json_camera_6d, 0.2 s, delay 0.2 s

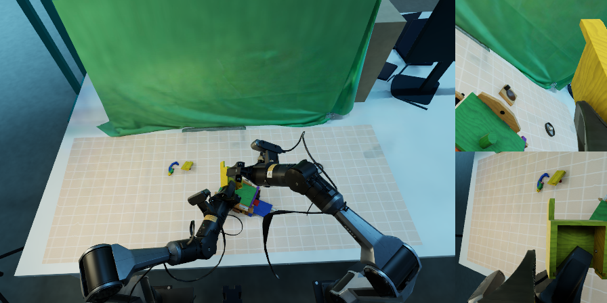R 41 68 831, -61 6 79, 78 21 59, 80. L 9 107 882, 36 -68 63, 63 -33 -71, 3. Camera 1027, -2 -56 -83
{"right": {"position": [0.041, 0.068, 0.831], "rotation": [0.129, -0.977, 0.170, 0.784, 0.206, 0.585], "gripper": 0.080}, "left": {"position": [0.009, 0.107, 0.882], "rotation": [-0.691, -0.654, -0.308, 0.625, -0.327, -0.709], "gripper": 0.003}}

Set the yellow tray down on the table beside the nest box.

{"right": {"position": [0.042, 0.068, 0.831], "rotation": [0.129, -0.977, 0.171, 0.784, 0.206, 0.585], "gripper": 0.081}, "left": {"position": [0.007, 0.105, 0.876], "rotation": [-0.690, -0.648, -0.324, 0.627, -0.312, -0.714], "gripper": 0.000}}
